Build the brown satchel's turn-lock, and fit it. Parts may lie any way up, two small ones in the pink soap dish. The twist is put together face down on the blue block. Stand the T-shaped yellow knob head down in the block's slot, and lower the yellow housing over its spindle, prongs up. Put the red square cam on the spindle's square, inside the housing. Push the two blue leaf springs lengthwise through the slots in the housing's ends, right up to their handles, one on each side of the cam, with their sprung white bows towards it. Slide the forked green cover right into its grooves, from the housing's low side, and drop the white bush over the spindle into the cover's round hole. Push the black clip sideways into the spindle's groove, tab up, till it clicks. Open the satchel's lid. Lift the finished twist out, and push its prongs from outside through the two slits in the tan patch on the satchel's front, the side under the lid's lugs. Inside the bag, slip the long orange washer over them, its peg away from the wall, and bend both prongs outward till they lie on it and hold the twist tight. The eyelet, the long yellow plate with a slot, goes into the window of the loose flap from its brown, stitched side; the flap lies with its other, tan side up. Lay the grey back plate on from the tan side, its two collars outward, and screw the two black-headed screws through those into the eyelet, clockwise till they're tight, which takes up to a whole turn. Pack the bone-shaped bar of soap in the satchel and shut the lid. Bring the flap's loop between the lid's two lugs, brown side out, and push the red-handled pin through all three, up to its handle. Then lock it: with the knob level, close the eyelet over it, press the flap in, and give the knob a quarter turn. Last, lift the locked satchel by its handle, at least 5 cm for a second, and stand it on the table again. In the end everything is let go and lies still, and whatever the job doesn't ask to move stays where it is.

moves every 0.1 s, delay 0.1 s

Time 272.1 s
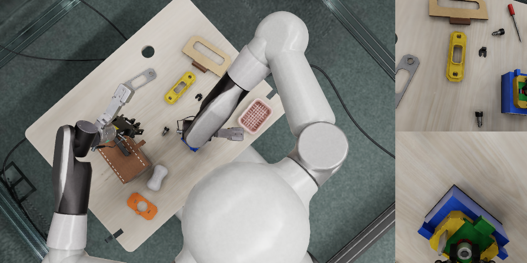C586 R505838271501600500496501400017e551732321 L456810280539589524579480442014e425743186

R500507500
R500505500
hold
hold
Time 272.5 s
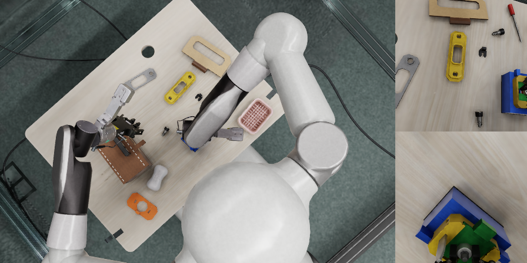C586 R505839271501600500496501400017e551733320 L456810280539589524579480442014e425743186

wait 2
R500500500500500500514
R500500500500500500507
R500500500500500500505
hold
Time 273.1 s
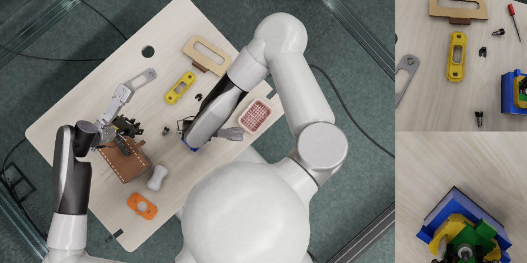C586 R505839272501600501496501400024e551733321 L456810280539589524579480442014e425743186

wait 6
R500484500
R500468500
R494468505500507500500
R491478508499514500500
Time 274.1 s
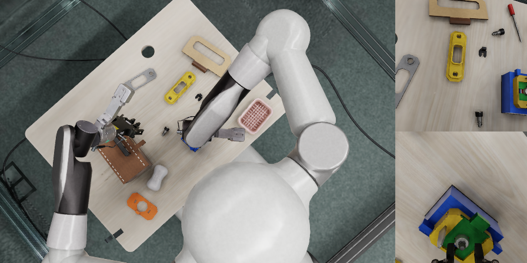C586 R506832271502600500494500400024e552730322 L456810280539589524579480442014e425743186

R490490510499518499500
R491498511499520499500
R491501510498520498500
R492501509498520498500e499497500
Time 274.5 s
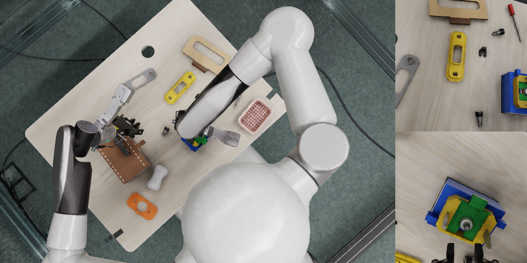C586 R502829273504600496469498405024e553728323 L456810280539589524579480442014e425743186

R491501510498520498500e498496500
R491501510498519498500
R491501510498519498500
R492501510498520498500
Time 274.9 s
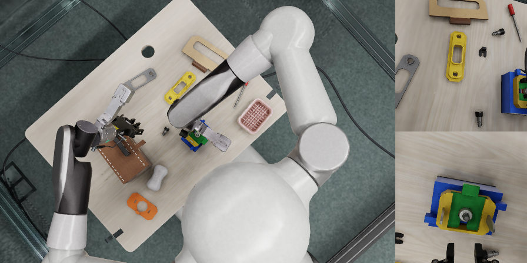C586 R499829276505599491443496418024e553728323 L456810280539589524579480442014e425743186

R494502510498520498500
R495502511498520498500e503498501
R497503511498520498500e504497502
R497503514499519499500
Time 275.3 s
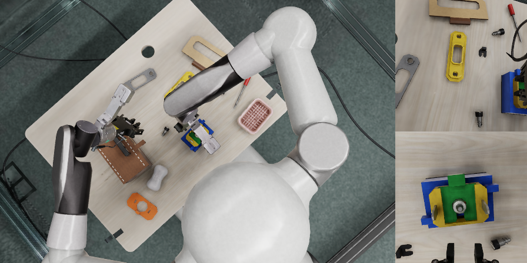C586 R497830279505599486422495437024e555728323 L456810280539589524579480442014e425743186

R499503514499520499500
R500504513498520499500
R501504513497520499500
R503505515498520499500
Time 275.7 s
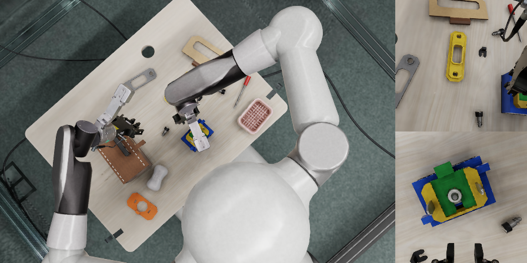C586 R496831284503598483408496461024e559729324 L456810280539589524579480442014e425743186

R504505516498520499500
R506506516498520499500
R507506517498521499500
R509507518498520499500
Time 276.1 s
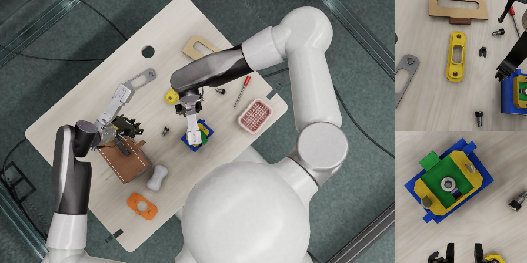C586 R498833290499598479401496489024e565731325 L456810280539589524579480442014e425743186

R510507519498520499500
R512508519499521499500
R513508520499521500500
R513508519498520500500
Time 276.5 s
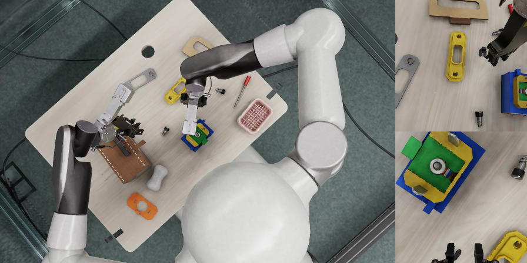C586 R501836297493597479402497518024e573732325 L456810280539589524579480442014e425743186

R514508519498520499500
R513508520499520499500
R509505513499512500500
R508504511499510500500
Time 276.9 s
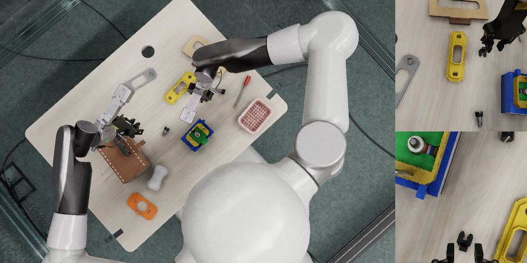C586 R506839304488597479410498543024e581733324 L456810280539589524579480442014e425743186

R507504512499512500500
R508505514500513499500
R505503508500508499500
R504502506499506500500
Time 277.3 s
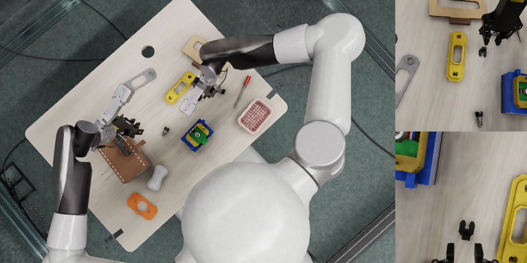C586 R509841308486597480417499556024e585734323 L456810280539589524579480442014e425743186

R504502507499506500500
R505503508500507500500
R504503507500507500500
R505502507500507500500
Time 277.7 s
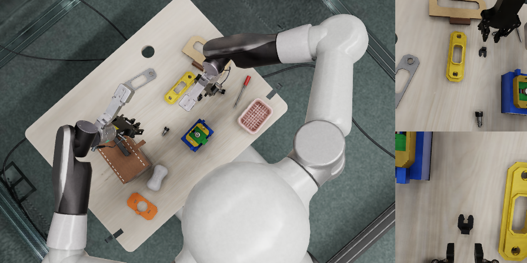C586 R510842310484597480422500563024e587734323 L456810280539589524579480442014e425743186

R505502507500507500500
R503501505500504500500
R501501502
hold
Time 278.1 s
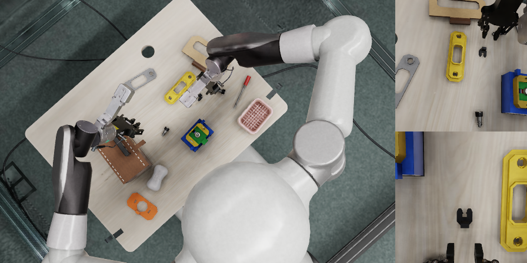C586 R511843312483597481426500568024e589734323 L456810280539589524579480442014e425743186

hold
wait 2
R496508496
R493515492
R493515491
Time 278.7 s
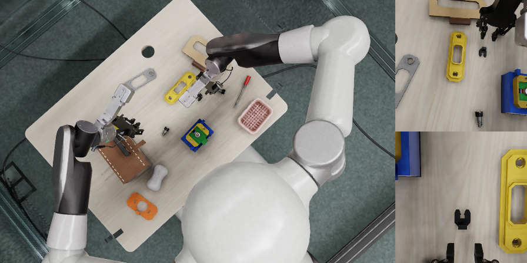C586 R510844312482597482427499568024e588735322 L456810280539589524579480442014e425743186

R496513493
R498512496
R499511496
R499508497
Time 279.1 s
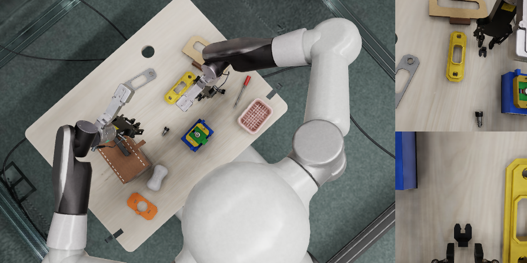C586 R508849310482597482427499568024e584739322 L456810280539589524579480442014e425743186

R499507497
R499507498
R500508498
R500508498
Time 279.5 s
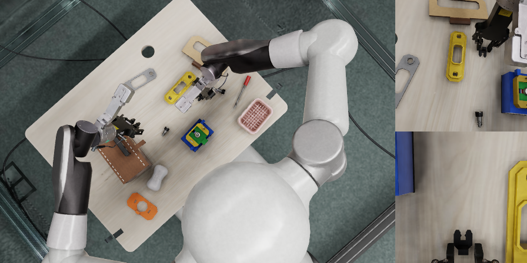C586 R507852309482597482427499568024e583740322 L456810280539589524579480442014e425743186

R500506498
R500503499499500500477
R501501500499500500477
R501501500500500499487
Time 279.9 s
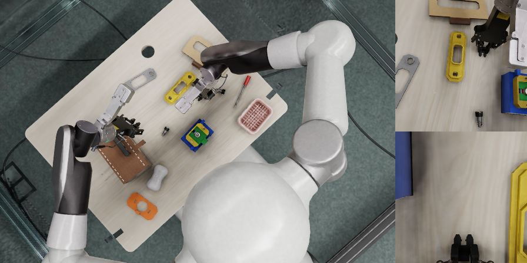C586 R507854309482597481427500568013e582741321 L456810280539589524579480442014e425743186

R501500499500500499490
R501500499500500500490
R502500500500500500490
hold
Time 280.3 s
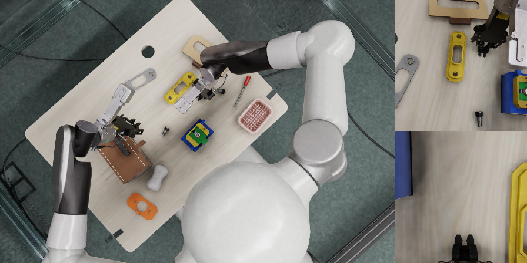C586 R507854309482597481427500568011e582741321 L456810280539589524579480442014e426744185

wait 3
R501490500 L512504497508497501500
R500479500 L525507493515494503500
R497474496500493500490 L534510485516494502500
R495476491500485500490 L535509485516494502500
R495481487500481500490 L534510485516493502500
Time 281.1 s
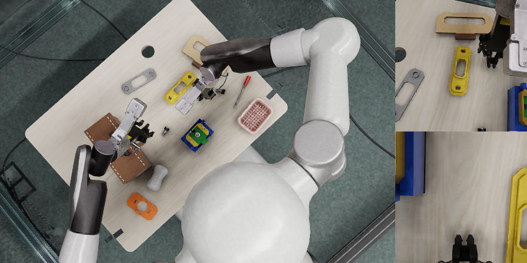C586 R508847307484597480422501563011e583738322 L464812279532583545584497446014e430752172

R494485486501480501490 L534511484516493502500
R494487485501480501490 L533513483516493502500
R494488485500480500490 L531515482515493502500
R494488485500480500490 L529518479515493502500
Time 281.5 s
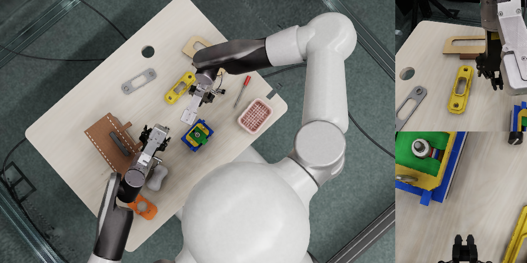C586 R507841301490597476408500538011e579734324 L476815275521570568589514457014e440759155

R494488486500480500490 L527521477515492502500
R495490486500480500490 L522526472513491501500
R494491486500481500490e487500500 L517530470512491501500
R496494491500488500490e492502500 L510523478506494500500
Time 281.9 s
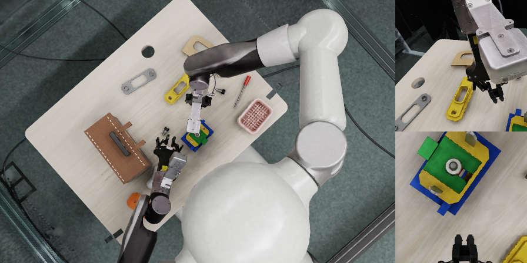C586 R505837295498597474401501511011e574733325 L484821268509552585593527474014e449761143

R496496491500490501490 L504524479504495499500
R498497491500488500490 L496523480507493501500
R496496489500486500490 L497532473506492501500
R495496491500487500490 L497530474506492500500
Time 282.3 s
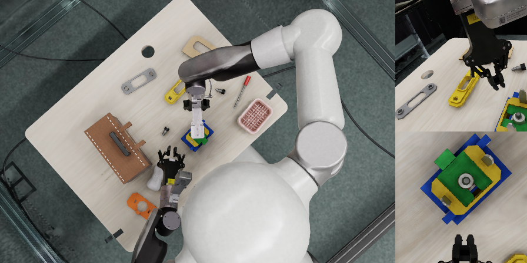C586 R504836291502597474400500493011e570733324 L483830259500543590594530486014e455762138

R496497492500487500490 L495530474505492500500
R496498493501488500490 L494528475505493500500
R497499496501492500490 L498519483503496500500
R497499493500488500490 L501510493
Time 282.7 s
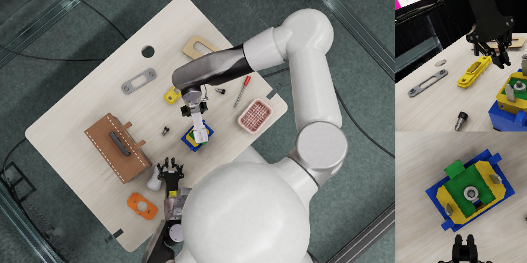C586 R503835287506597475403500477011e565732324 L481840250490535593595532498014e460764137

R496499490500483500490e477492498 L501502499
R494499487501480500490e472491497
R493499488501480500490
R495500493501488500490
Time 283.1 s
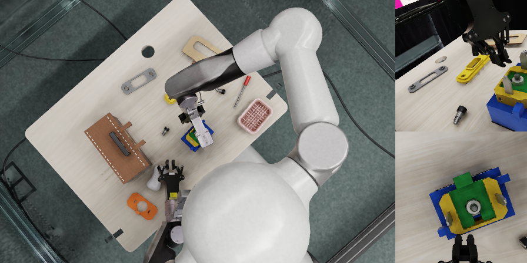C586 R502835283512596477411500454011e558731323 L481842249490535593595532499014e461765137

R496500494501490500490
R497500494500488500490
R496500492500488500490
R497500497501493500490e485491497
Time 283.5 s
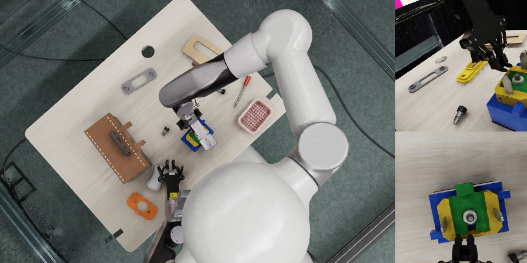C586 R501835279516596479420500440011e552730322 L481842249490535593595532499014e461765137

R497500497501493500490e485490497
R496499497501491500490
R496500494500490500490
R496500494500490500490
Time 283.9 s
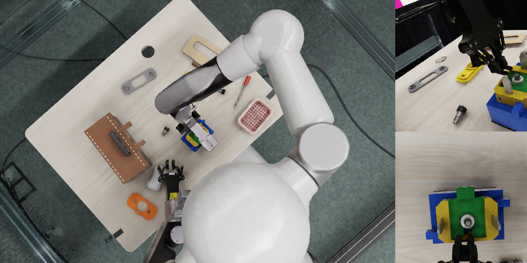C586 R500835277519596481428500431011e547728320 L481842249490535593595532499014e461765137

R497500497501494500490
hold
Re496494500
Re497494500
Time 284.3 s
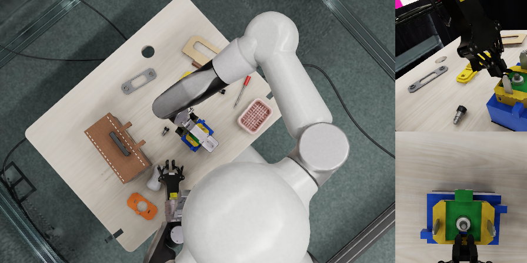C586 R500835276520596483433501426011e544728319 L481842249490535593595532499014e461765137

R498499502
hold
hold
R501501499
R503503497500501501490
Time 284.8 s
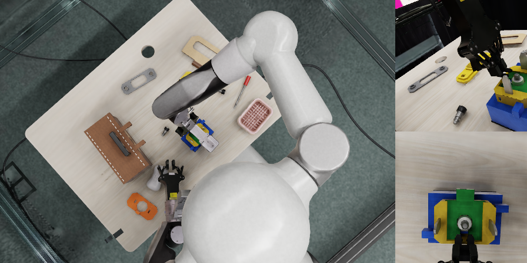C586 R500835276520597483433501426012e544727319 L481842249490535593595531499014e461765137

R504505497
R504506497
R504504496
R505502495
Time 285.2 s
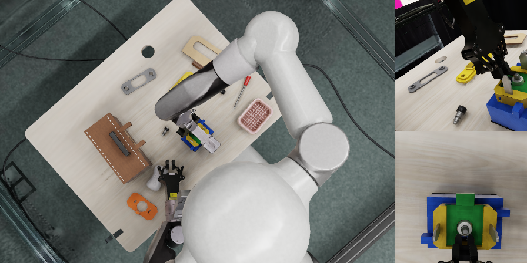C586 R501837275519597483433501426012e544728319 L481842249490535593595531499014e461765137

R506501495
R506501495
R506501495
R507501494
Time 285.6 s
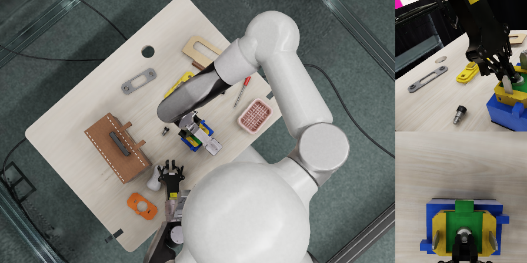C586 R502837274519597483432500426012e545728319 L481842249490535593595531499014e461765137

R506501496e499496500
R504501497e498496500
hold
hold
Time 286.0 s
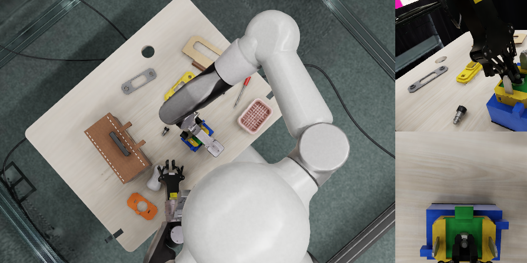C586 R503837273519597483432500426012e545727320 L481842249490535593595531499014e461765137

hold
R501501500501500500514
R501500500
hold
R501500499500499500494
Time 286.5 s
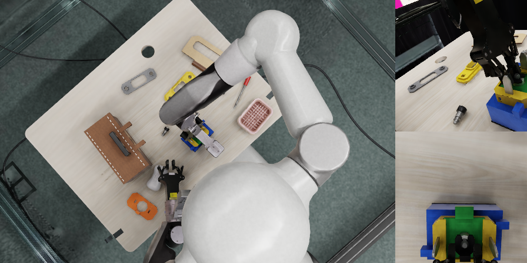C586 R504837273519597484432501426022e545727319 L481842249490535593595531499014e461765137

R501500499500499500491
R500500500500500500493
R501500499500500500495
hold
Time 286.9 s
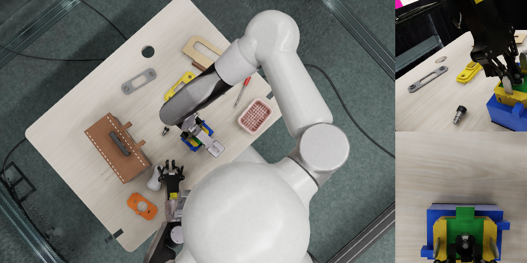C586 R504837273519597484433501426019e545727319 L481842249490535593595531499014e461765137

hold
R501500500499500500506
hold
hold
hold
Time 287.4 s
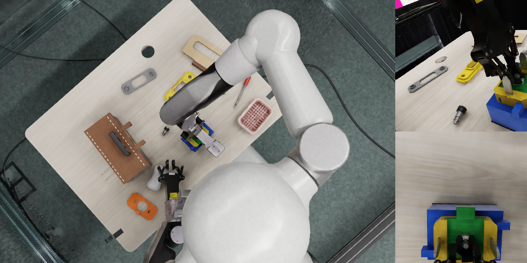C586 R504837273518597484433500426019e545727320 L481842249490535593595531499014e461765137

hold
hold
hold
hold
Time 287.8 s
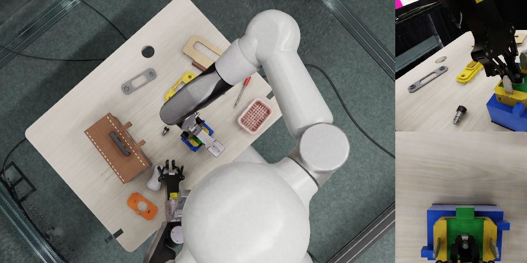C586 R504837273518597483433500426016e545727320 L481842249490535593595531499014e461765137

hold
R498485501
R496470502
R485468505497503504490
R479475506493507508490
R478485506490511510490
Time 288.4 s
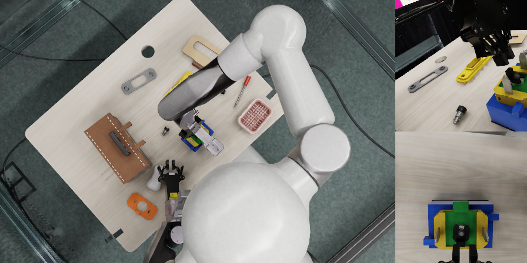C586 R502828273516596479430496428007e548723322 L481842249490535593595531499014e461765137

R478490505488512510500
R478493505488512509500
R478494505488512509500
R478494505488511509500
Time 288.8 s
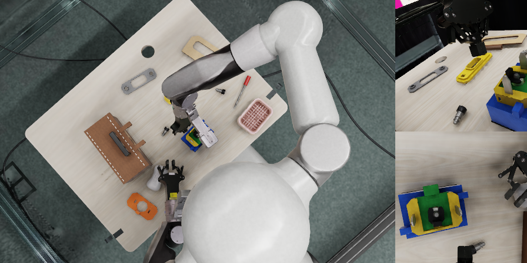C586 R493824274498592461422475443000e557724324 L481842249490535593595531499014e461765137

R479495505488511509500
R479496505488512509500
R479496504488512509500
R479497504488512509500
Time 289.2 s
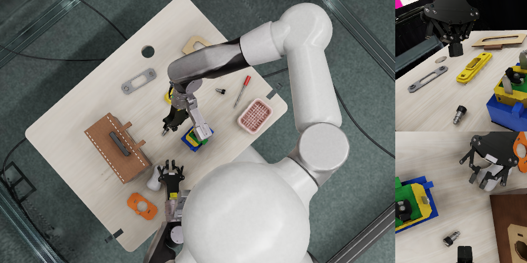C586 R484822275480582447419455462000e564727325 L481842249490535593595531499014e461765137

R479498504488512509500
R480500504488512508500
R480501503487512508500
R480502502487512508500
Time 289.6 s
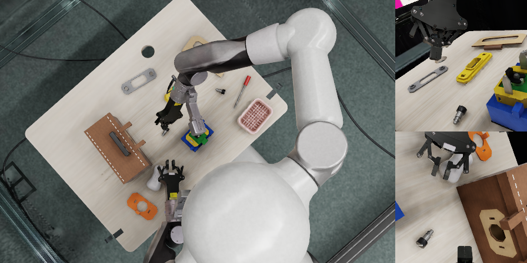C586 R475821276460568438421440485000e567733324 L481842249490535593595531499014e461765137

R480503502488512507500
R479504501487511507500
R479505500487511507500
R480508500487512506500
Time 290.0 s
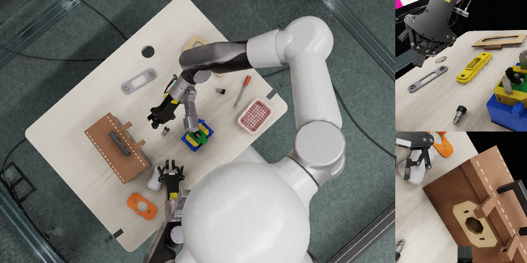C586 R467822276443551435428432509000e568741321 L481842249490535593595531499014e461765137

R480508499487512507500
R480510499487511507500e494531483
R480511498486511506500
R479511498486512506500
